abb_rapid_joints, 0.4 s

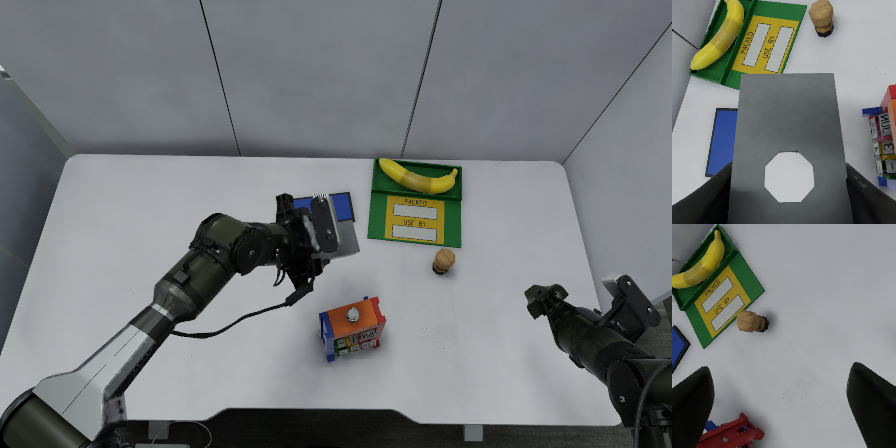R joints 3 51 -48 -1 54 47, 239 -296 267, 61 3 -79, -55 -70 -45, 74. L joints -31 89 -78 -13 48 54, 339 52 259, 38 -44 -81, -92 -26 -29, 53. Camera 17 27 952, 46 0 -89, 3 -100 2
T_ROB_R: MoveAbsJ [3.3,51.5,-48.3,-0.6,54.0,47.0], vmax, fine, tool0;
T_ROB_R: g_MoveTo 74.0;
T_ROB_L: MoveAbsJ [-30.8,89.5,-78.3,-13.4,48.2,53.9], vmax, fine, tool0;
T_ROB_L: g_MoveTo 53.0;

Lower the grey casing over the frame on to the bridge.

T_ROB_R: g_MoveTo 73.7;
T_ROB_L: MoveAbsJ [-35.8,82.9,-71.5,-32.2,47.9,51.1], vmax, fine, tool0;
T_ROB_L: g_MoveTo 12.0;
